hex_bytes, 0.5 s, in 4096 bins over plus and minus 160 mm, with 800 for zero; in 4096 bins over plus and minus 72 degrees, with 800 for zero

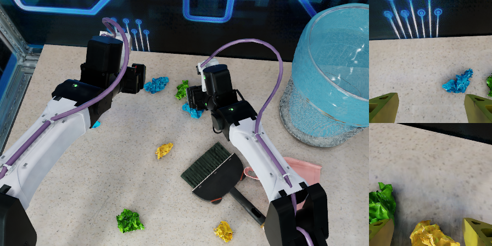R 63 732 471, -18 67 72, 97 0 25, 62. L -147 610 451, 8 65 76, 99 1 -12, 60. Camera 759, 1 90 44, 100 -1 0

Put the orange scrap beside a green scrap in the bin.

7AE7FF8397FD7FC80379C7E48018078067F88015DC
